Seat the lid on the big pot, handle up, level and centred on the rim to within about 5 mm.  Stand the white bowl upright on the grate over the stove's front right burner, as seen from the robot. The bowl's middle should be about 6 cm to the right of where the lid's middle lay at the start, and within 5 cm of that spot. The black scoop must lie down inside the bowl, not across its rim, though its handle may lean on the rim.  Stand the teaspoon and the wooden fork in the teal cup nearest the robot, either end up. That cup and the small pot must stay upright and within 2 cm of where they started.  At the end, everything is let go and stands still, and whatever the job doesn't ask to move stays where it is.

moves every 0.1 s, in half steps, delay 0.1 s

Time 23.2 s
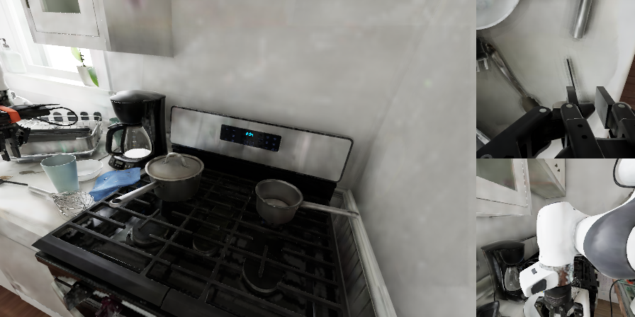C527 R317593393494600500482499402024e343461298

R456556514502464488500
R472532516500480494500
R484516518498488498500
R492506518498494500500
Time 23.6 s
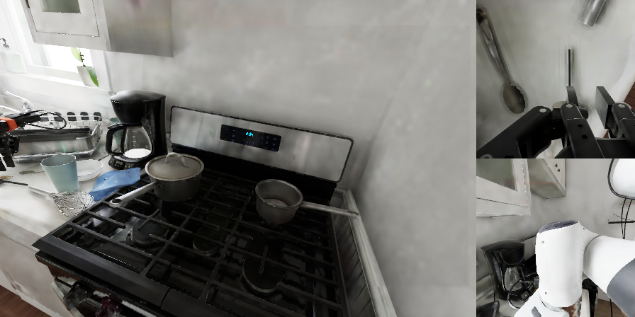C527 R311601393500600501500501400024e343463306

R494504518
R496504514
R496506514
R498506512
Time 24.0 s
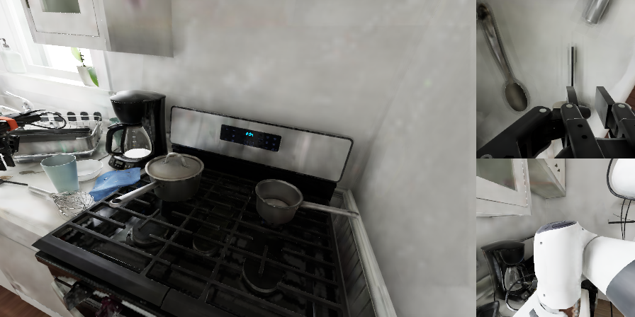C527 R310601394500600501501501400024e343463307

R498506508
R502504504
hold
R504498498
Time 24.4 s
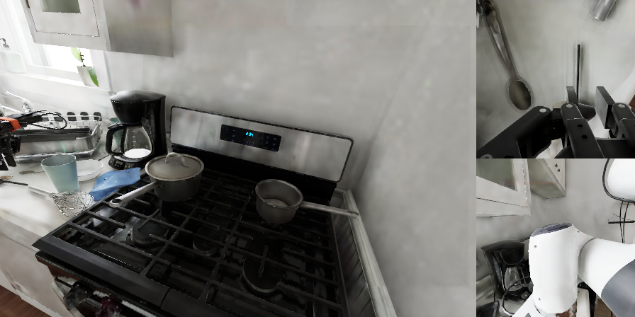C527 R309603395499600500502500400024e344464309

R504496496
R502496496
R502496496
R502496496
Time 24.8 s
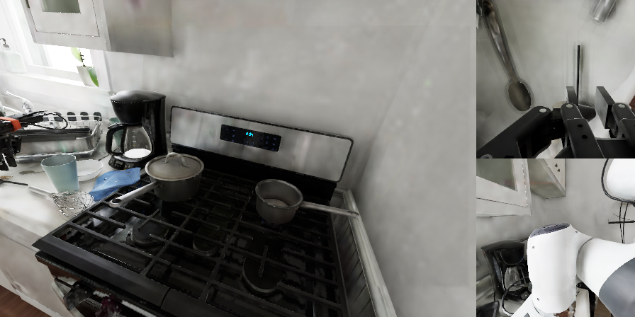C527 R309603395499600500502500400024e344464310

R502496498
R502496498
R502496498
R504512498
R504526498
R504554498502498498500
R502580498
R498592498502500502500
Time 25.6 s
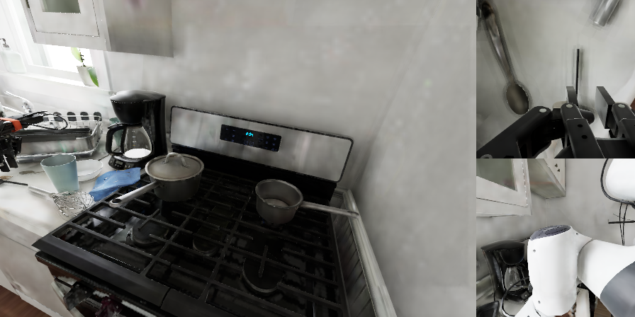C527 R311605395502600500505500400024e345465312

R494592500
R492580500500504506500
R490566502500504504500
R488544504502504504500
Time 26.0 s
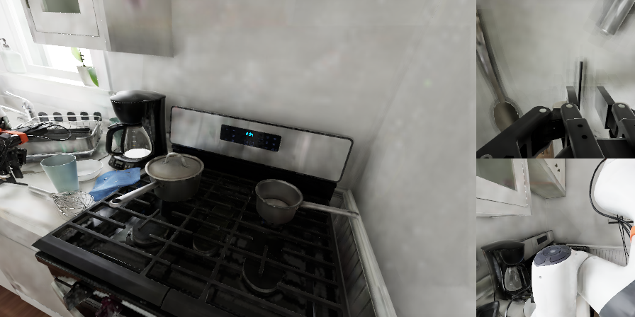C527 R312615394502600499506499400024e346467319

R484528506504504504500
R484518508504504504500
R486512508504504502500
R488512508504504502476
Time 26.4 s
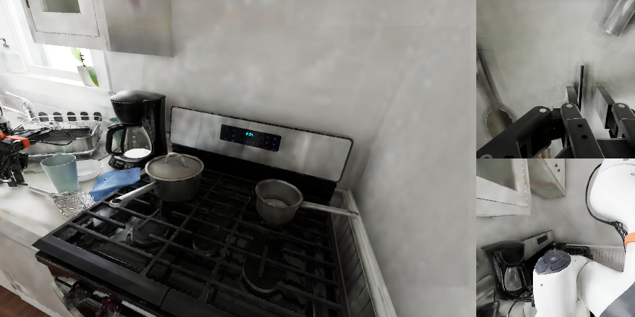C527 R311618394501600499506499400024e346469322

R488512506504504502476
R490512504502504502480
R492512502500504502490
R496508500
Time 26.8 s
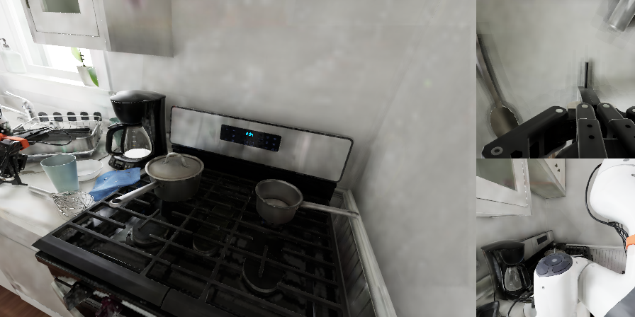C527 R310618395501600500504500400002e346469323

R496508500
R496508500
R496508500
R496508500
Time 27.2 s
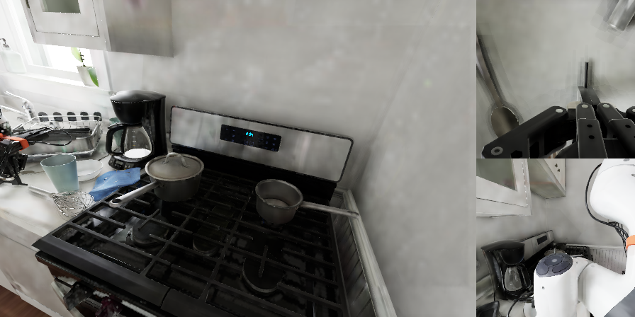C527 R310618395501600501504501400002e346469323

R496508500
R496508498
R496508498
R498508498
R498508498
R498508498
R498508498
R498508498
R498508498
R498508498
R498488498
R498466498
R506434504498494500498
R514404510498488498498
R544398524498472490498
R568406537498458484498
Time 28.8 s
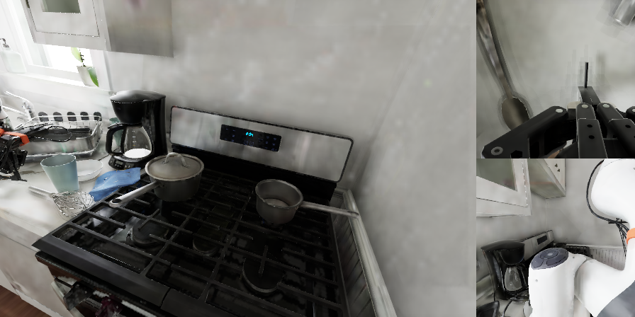C527 R310612398501600501507501400002e346468320

R596420551496442478498
R616432563494430472498
R629440573492424468498
R635446577492420464498
